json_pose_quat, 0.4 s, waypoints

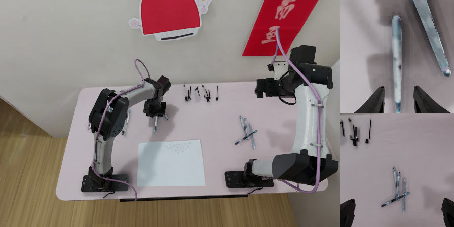R 275 -359 300, 43 -1 -90, -2 -100 0, 90. L 320 95 39, -1 1 -100, -11 -99 -1, 30. Camera -160 25 934, 48 0 -88, -2 -100 -1
{"right": {"position": [0.275, -0.359, 0.300], "rotation": [0.003, 0.975, -0.010, 0.223], "gripper": 0.090}, "left": {"position": [0.320, 0.095, 0.039], "rotation": [0.005, -0.999, 0.054, 0.005], "gripper": 0.030}}

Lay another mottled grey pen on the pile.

{"left": {"position": [0.320, 0.097, 0.010], "rotation": [0.006, -0.999, 0.054, 0.006]}}
